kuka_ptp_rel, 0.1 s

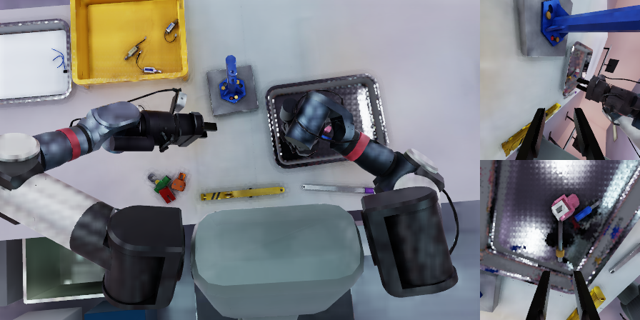R joints -34 -32 39 -116 -29 104 31, 237 -132 69, -1 -5 -100, -89 -45 3, 29. L joints -64 77 -89 -104 -18 -24 -69, 267 119 125, 2 -80 -60, 17 -59 79, 39. Camera 64 52 1138, 11 -1 -99, -8 -100 0

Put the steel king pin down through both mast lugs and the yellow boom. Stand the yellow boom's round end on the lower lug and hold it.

R: PTP_REL {A1 -0.39, A2 0.03, A3 0.49, A4 0.45, A5 -0.25, A6 -0.02, A7 0.45}
R: GRIP(29.0)
L: PTP_REL {A1 3.52, A2 0.74, A3 1.45, A4 -2.27, A5 -3.85, A6 2.09, A7 8.01}
L: GRIP(33.9)
